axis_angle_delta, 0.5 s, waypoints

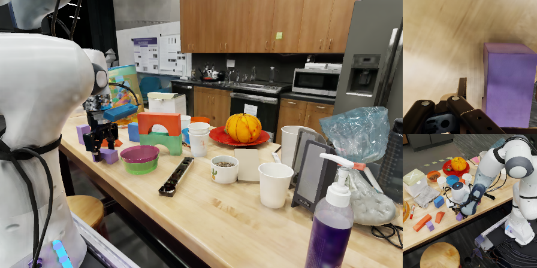R 296 273 21, -1 0 -100, -94 -33 1, 67. Camera -92 -425 345, 76 56 -32, 59 -81 -1

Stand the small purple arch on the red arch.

rotation: -0.24 0.95 -0.21 0.1; gripper: 1.3
